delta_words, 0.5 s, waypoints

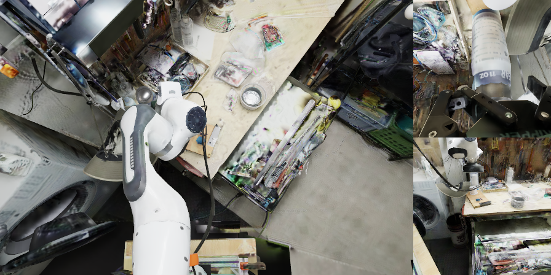R -216 820 324, -56 72 42, -62 -3 -78, 88. Camera 1013, 0 97 23, 100 0 0

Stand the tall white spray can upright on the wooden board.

R left 8 down 12 away 18 tipaway 2 cw 1
